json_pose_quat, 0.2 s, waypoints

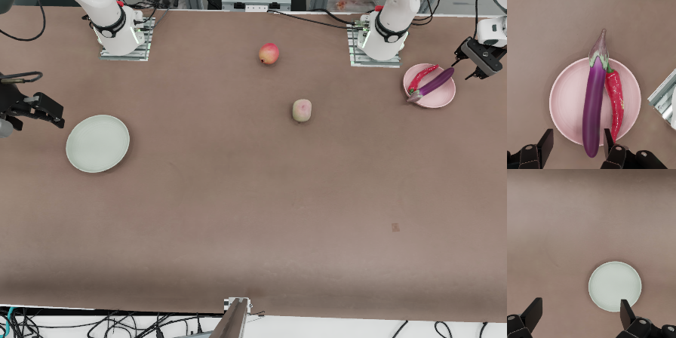R 587 -430 442, 0 3 -100, 6 -100 -3, 89. L 217 724 166, -10 -6 -99, -75 -65 12, 60. Camera 875 33 1034, -32 -1 -95, -2 100 0
{"right": {"position": [0.587, -0.430, 0.442], "rotation": [0.016, -0.999, -0.028, -0.001], "gripper": 0.089}, "left": {"position": [0.217, 0.724, 0.166], "rotation": [0.049, 0.907, -0.417, -0.031], "gripper": 0.060}}

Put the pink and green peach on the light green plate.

{"left": {"position": [0.215, 0.721, 0.168], "rotation": [0.050, 0.906, -0.419, -0.023], "gripper": 0.061}}
